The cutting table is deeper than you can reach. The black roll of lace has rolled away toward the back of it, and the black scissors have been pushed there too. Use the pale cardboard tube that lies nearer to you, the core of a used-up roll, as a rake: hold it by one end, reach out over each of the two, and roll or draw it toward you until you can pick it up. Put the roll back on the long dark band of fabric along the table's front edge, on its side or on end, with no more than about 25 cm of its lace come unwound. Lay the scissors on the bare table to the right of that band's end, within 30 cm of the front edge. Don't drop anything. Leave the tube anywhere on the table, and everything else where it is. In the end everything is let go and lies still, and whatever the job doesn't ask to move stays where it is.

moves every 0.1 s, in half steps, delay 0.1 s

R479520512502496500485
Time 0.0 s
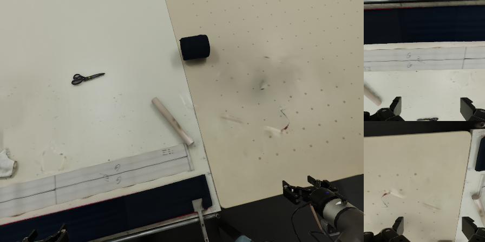C572 R607689259494588547402502483088 L403687223493587548402503481087

R460540524505494503485
R424576546509488504485
R395604562513482507490
R370626577516478510494
R356640584518476510500
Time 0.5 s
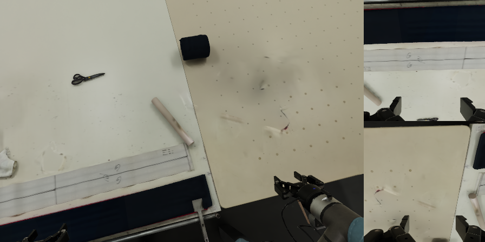C572 R600697264491586550402502478073 L403687223493587548402503481087

R347648586520474511500
R343652587520474511500
R341654587520474511500
R339654584520472511500
R339654584520472511500
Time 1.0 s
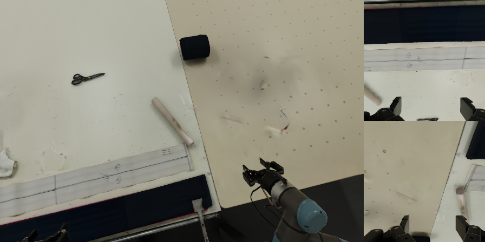C572 R578718278479580556406500466073 L403687223493587548402503481087

R339654584520472511500
R339654584518472510500
R340654582518474510500
R340654582518474510500
R340654582520474511500
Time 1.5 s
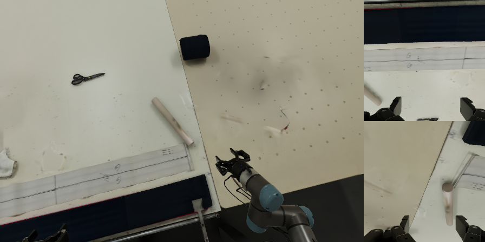C572 R554741292467573560412499453073 L403687223493587548402503481087

R341652583520474511500
R346650582520474511500
R367630570516478510500
R388610558512480509500
R424576538509486506500
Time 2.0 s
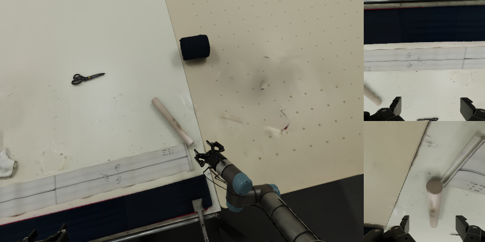C572 R532763304455565562419500441073 L403687223493587548402503481087

R451548524505492503500
R473528512
R486514507
R493508503
R496504501
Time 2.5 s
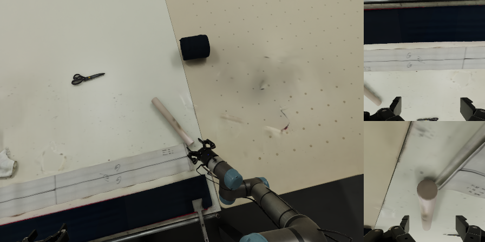C572 R524770308451562562422500438073 L403687223493587548402503481087

hold
hold
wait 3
R500522510
R497544522500498500500
R491564531
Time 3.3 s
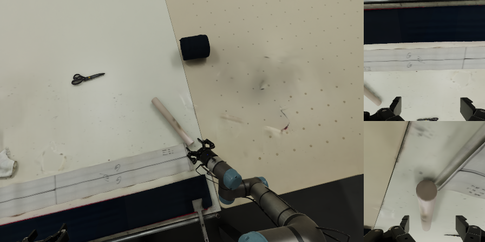C572 R523772308451562562422500438073 L403687223493587548402503481087

R487576538
R483578539
R477576538
R475572535
R474568533
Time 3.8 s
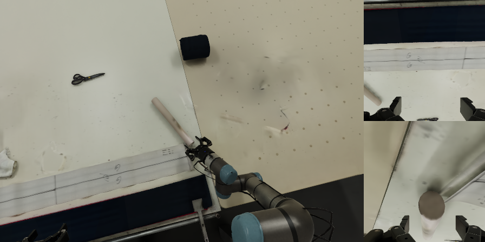C572 R521782314451562561422500437073 L403687223493587548402503481087

R480550524
R486534517
R492520508
R497510505
R500504502
